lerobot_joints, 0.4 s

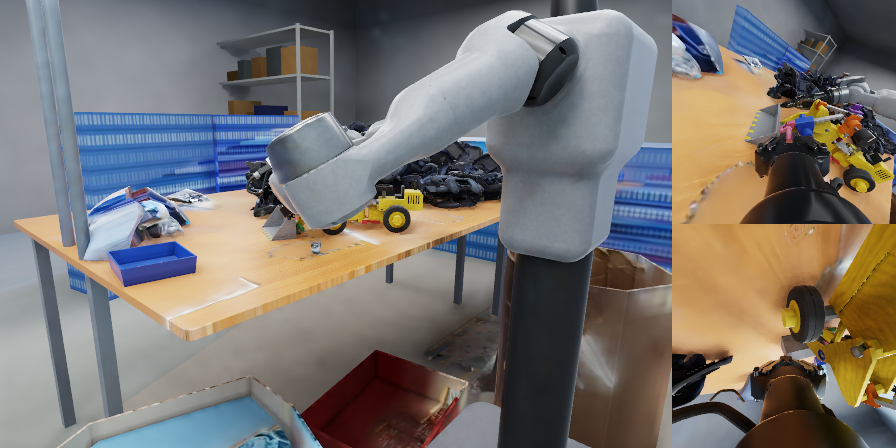R joints 21 73 -76 41 -96 17 45, 704 72 52, 21 79 -58, -88 41 23, 0. L joints 28 -30 21 -105 -95 17 -4, 572 116 69, 67 -63 -39, -40 -75 52, 12. Camera -249 853 295, 67 -71 -23, -73 -68 0
{"right_j1.pos": 21.3, "right_j2.pos": 73.4, "right_j3.pos": -75.6, "right_j4.pos": 41.4, "right_j5.pos": -96.4, "right_j6.pos": 16.7, "right_j7.pos": 44.8, "right_grip.pos": 0, "left_j1.pos": 28.3, "left_j2.pos": -30.1, "left_j3.pos": 21.1, "left_j4.pos": -104.9, "left_j5.pos": -95.5, "left_j6.pos": 16.6, "left_j7.pos": -3.6, "left_grip.pos": 13}

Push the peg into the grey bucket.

{"right_j1.pos": 21.0, "right_j2.pos": 74.6, "right_j3.pos": -75.6, "right_j4.pos": 39.8, "right_j5.pos": -96.5, "right_j6.pos": 16.5, "right_j7.pos": 47.0, "right_grip.pos": 0, "left_j1.pos": 28.7, "left_j2.pos": -29.2, "left_j3.pos": 21.0, "left_j4.pos": -105.8, "left_j5.pos": -95.8, "left_j6.pos": 15.9, "left_j7.pos": -3.8, "left_grip.pos": 0}
